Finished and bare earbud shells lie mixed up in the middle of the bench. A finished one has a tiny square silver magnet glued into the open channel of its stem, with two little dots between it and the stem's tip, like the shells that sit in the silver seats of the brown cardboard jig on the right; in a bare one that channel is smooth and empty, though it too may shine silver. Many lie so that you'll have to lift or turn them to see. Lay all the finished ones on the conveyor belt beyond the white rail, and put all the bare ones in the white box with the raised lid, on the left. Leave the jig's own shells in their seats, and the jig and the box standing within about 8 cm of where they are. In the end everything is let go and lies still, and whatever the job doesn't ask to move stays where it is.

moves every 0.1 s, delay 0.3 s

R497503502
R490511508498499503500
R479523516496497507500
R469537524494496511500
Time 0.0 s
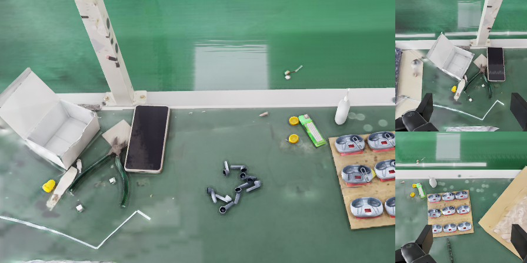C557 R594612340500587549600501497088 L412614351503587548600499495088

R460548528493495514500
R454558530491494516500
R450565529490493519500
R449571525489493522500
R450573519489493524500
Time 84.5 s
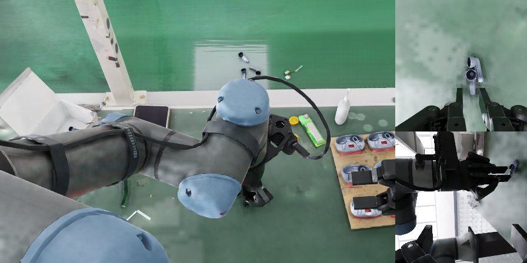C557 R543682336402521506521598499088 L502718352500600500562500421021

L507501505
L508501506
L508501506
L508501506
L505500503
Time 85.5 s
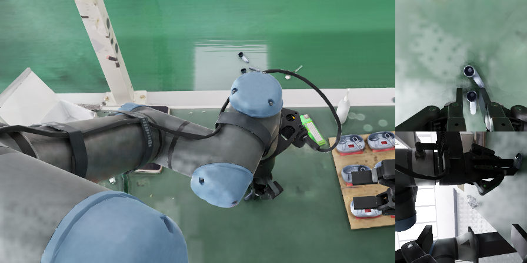C557 R543682336402521506521598499088 L507718356500600500562500421021

L501500500500500500488
L500499500500500500488
L500497500500500500488
L500493500
L501488500
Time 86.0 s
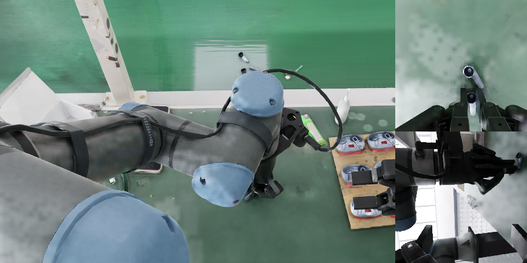C557 R543682336402521506521598499088 L507718356500600500562500421013

L501484501
L501482501
L500488501
L500494500
hold
hold
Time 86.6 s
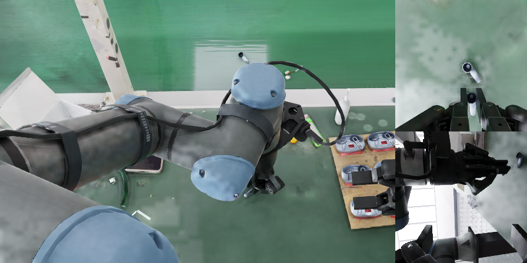C557 R543682336402521506521598499088 L508713356500600500562500421013

L502498500500498498490
L507495499499493494490
L514490499498487489490
L521484499496480484490
L527477500494475479490
L532469501491471476490
L534461502489470473490
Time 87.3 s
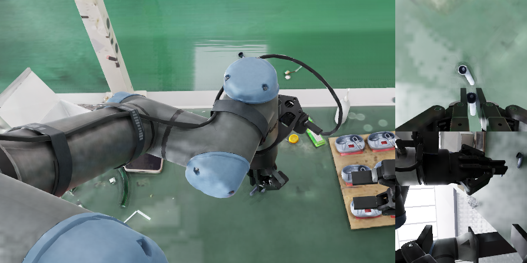C557 R543682336402521506521598499088 L511710355508600498569493428013

L534453503487470472490
L531447504485471471490
L527442505484473472490
L522441505483476474490
L517444505485480477490
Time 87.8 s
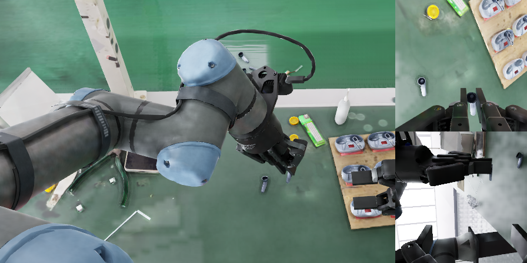C557 R543682336402521506521598499088 L525694356547588494583453468013

L512451504486485480490
L508462503489489485490
L504475501493494490490
L502489500497497496490
L500497500
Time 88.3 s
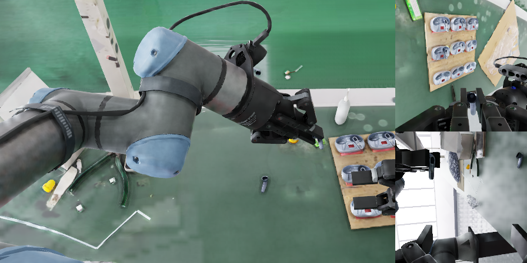C557 R543682336402521506521598499088 L534670357577564496564423509013

hold
hold
hold
L500502504500500501490
L498508516501499505490
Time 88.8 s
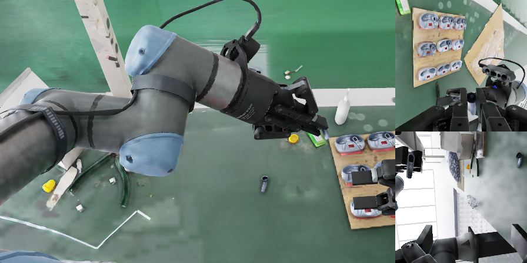C557 R543682336402521506521598499088 L534666358581559496559420515013

L496518533501499510490
L494528551502498515490
L492537566503497519490
L489543577504496523490
L486548584505495525490
L484551588505495527490
L482552589506494527490
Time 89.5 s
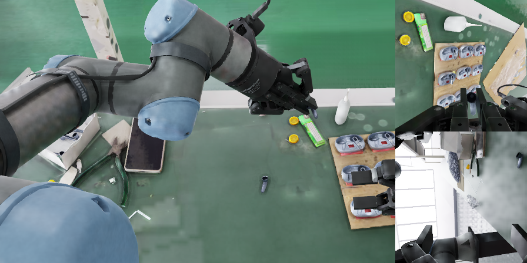C557 R543682336402521506521598499088 L533676377567574501573433514013

L481551587507494527490
L480548581508494525490
L482543572507494524490
L484537562507495521490
L487530549506495518490
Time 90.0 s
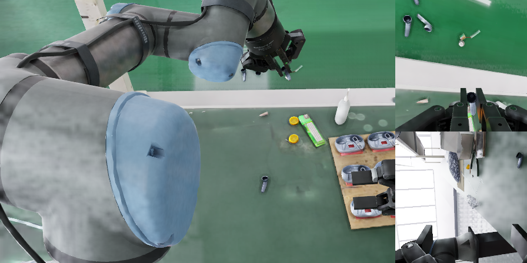C557 R543682336402521506521598499088 L526698417532594515593466515013

L490523536505497513490
L494514522503497508490
L497508509501499503490
L499503502
hold
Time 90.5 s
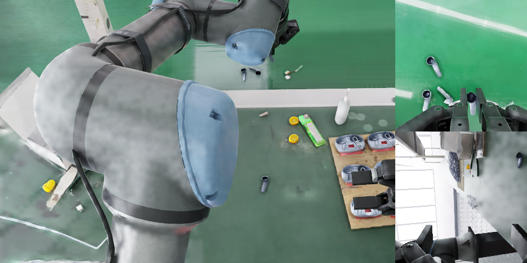C557 R543682336402521506521598499088 L520711441503596527598491520013

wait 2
L500507500
L500512500
L500516500
L500515500
L500514500
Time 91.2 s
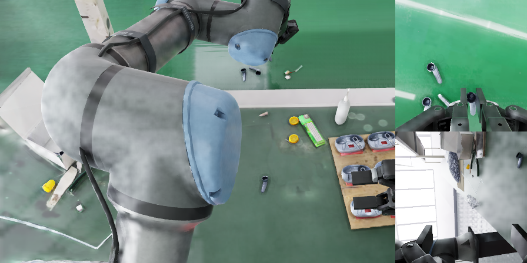C557 R543682336402521506521598499088 L520713442501596528598493521013

L500513500
L500510499
L500507499
L500505499
L500504500500500500514
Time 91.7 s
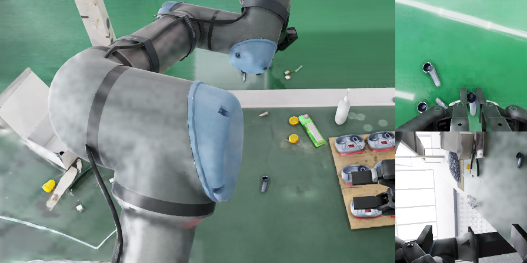C557 R543682336402521506521598499088 L520719443501596528598493521013

L500504500500500500509
L500502499500500500509
hold
L500496499
L500489500
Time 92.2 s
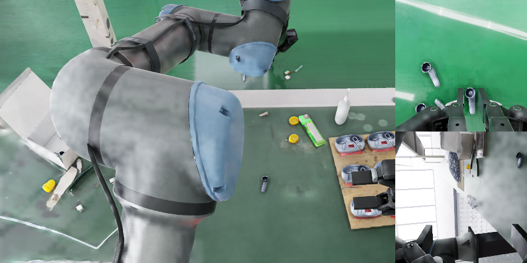C557 R543682336402521506521598499088 L520720443502596528598493521021

L500484500
L500482501
L500483501
L500483501
L500488500
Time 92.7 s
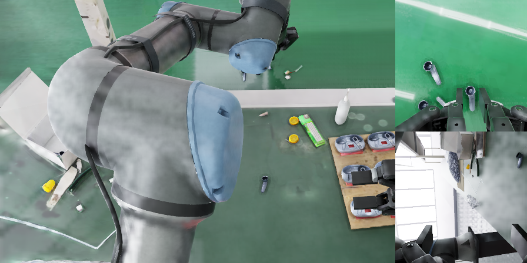C557 R543682336402521506521598499088 L520717442501596527598493521021

L500493500
L500498500
hold
hold
L501498495499501501500
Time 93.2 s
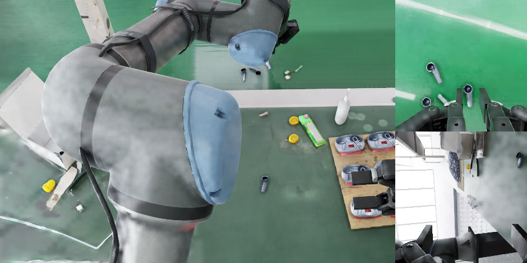C557 R543682336402521506521598499088 L520713442501596527598493521021

L502497479497505501500
L504496455495511502500
L505495431493516503500
L505494413492519504500
L502494400490521504500
L497496391489523503500
L493498389489523503500
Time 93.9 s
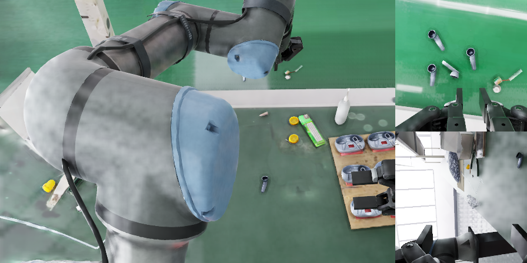C557 R543682336402521506521598499088 L521711425502598521600497507021

L489501393490521502500
L489502405492518502500
L489503425494515501500
L493502452496510501500
L496501479498504500500
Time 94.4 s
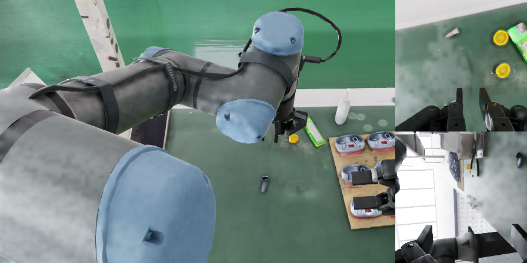C557 R543682336402521506521598499088 L516711378501600505597501474021

L500500494
hold
hold
hold
L500506500
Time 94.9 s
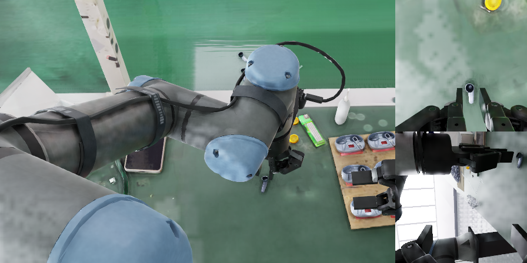C557 R543682336402521506521598499088 L513711361500600500593500464021

L500511500
L500512500
L500511499
L500511499
L500512499
L500510500
L500509500
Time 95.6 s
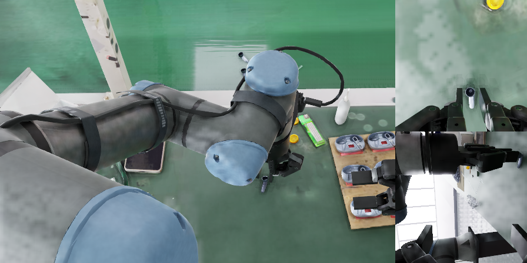C557 R543682336402521506521598499088 L513714362500600500593500464021

L500507499
L500505499
L500503499500500500487
L500503500500500500486
L500502499500500500479
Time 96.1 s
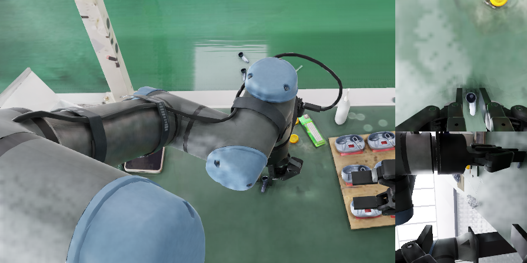C557 R543682336402521506521598499088 L513718362500600500593500464021

L500501500499500500488
L500500500499500500488
L500499499499500500488
L500494499
L500489500
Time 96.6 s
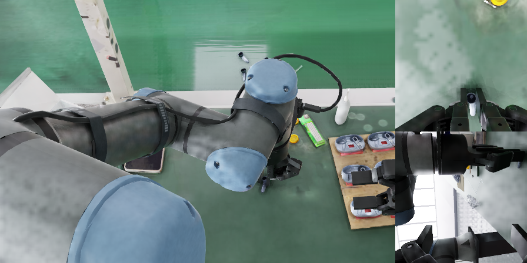C557 R543682336402521506521598499088 L513718362500600500593500464012

L500483501
L500482502
L500487501
L500493501
L500498501
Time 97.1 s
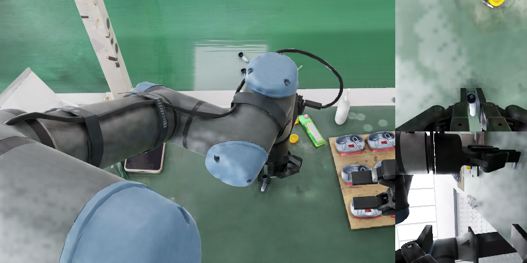C557 R543682336402521506521598499088 L513715361500600499593500464012

L500498501
hold
hold
hold
L502498500501498498490
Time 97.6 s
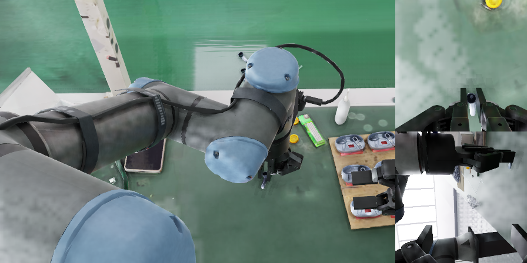C557 R543682336402521506521598499088 L513713361500600499593500464012

L508494500502493493490
L516486499502485485490
L523477499501478478490
L528466498501473472490
L530455497499472467490
L530445494498472464490
L527438491496475463490
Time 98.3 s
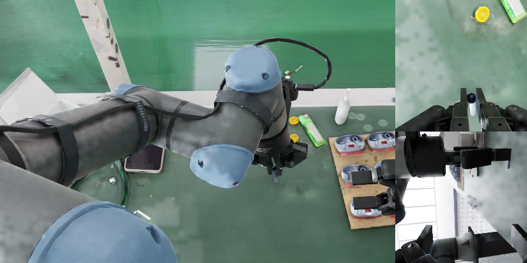C557 R543682336402521506521598499088 L520706361520598503597481482012

L523436486495478465490
L517437483494483468490
L512444482493488473490
L507456483494493479490
L504473488496496487490
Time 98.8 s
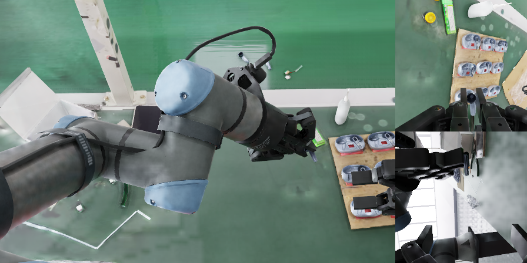C557 R543682336402521506521598499088 L532681357565575515572433520012

L501488493498498494490
L500498498
hold
hold
hold
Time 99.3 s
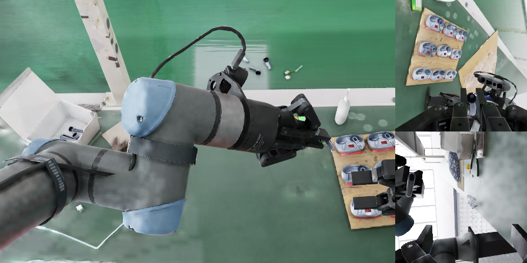C557 R543682336402521506521598499088 L534665352580558517551420531012

hold
L494505507499498501490
L476514527497493506490
L447528553494485512490
L415540573490477519490
L385549579486472523490
L418533551490481516490
L403534543488480517490
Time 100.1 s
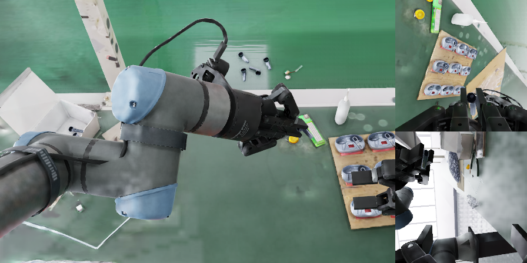C557 R543682336402521506521598499088 L523672364572566523554427541012

L381537535484478520490
L392532531486480517490
L390528516485482517490
L383525503483482517490
L395521503485484515490
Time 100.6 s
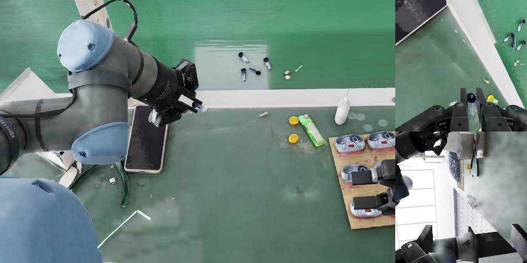C557 R543682336402521506521598499088 L475689389537589527552456573012

L407515491485486513490
L414511484485487512490
L399510479483485513490
L438505484489491508490
L472502492495497503490
